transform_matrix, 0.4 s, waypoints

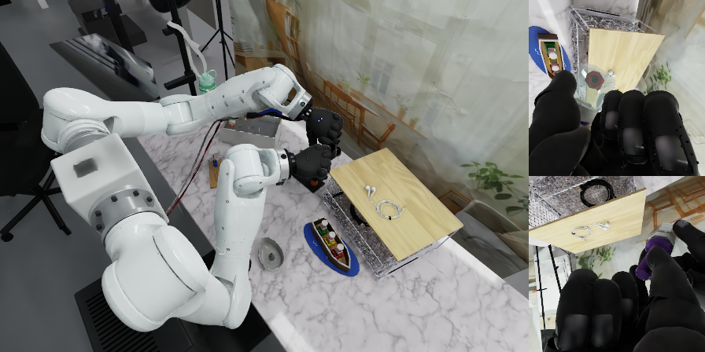R 478 -124 367, 76 41 -51, -55 82 -16, 14, tips 7 -129 190, 20 -144 183, 11 -119 114, 15 -111 103, 21 -115 96. L 542 -89 328, 11 -9 -99, 55 -82 14, 40, tips -35 129 204, -27 172 202, -11 118 119, -7 114 105, 2 117 92. Camera 42 -428 964, 37 47 -80, 79 -61 0
right matrix: -0.346 -0.551 0.760 0.478 -0.403 0.818 0.410 -0.124 -0.847 -0.165 -0.505 0.367; gripper: 0.014; thumb: 0.007 -0.129 0.190; index: 0.020 -0.144 0.183; middle: 0.011 -0.119 0.114; ring: 0.015 -0.111 0.103; little: 0.021 -0.115 0.096
left matrix: 0.826 0.553 0.110 0.542 0.563 -0.821 -0.094 -0.089 0.038 0.139 -0.990 0.328; gripper: 0.040; thumb: -0.035 0.129 0.204; index: -0.027 0.172 0.202; middle: -0.011 0.118 0.119; ring: -0.007 0.114 0.105; little: 0.002 0.117 0.092

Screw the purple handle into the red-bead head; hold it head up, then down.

right matrix: -0.352 -0.551 0.757 0.477 -0.401 0.819 0.410 -0.124 -0.846 -0.159 -0.509 0.366; gripper: 0.000; thumb: 0.007 -0.129 0.191; index: 0.020 -0.145 0.184
left matrix: 0.827 0.552 0.111 0.542 0.562 -0.822 -0.097 -0.089 0.038 0.142 -0.989 0.329; gripper: 0.062; thumb: -0.048 0.119 0.204; index: -0.037 0.186 0.204
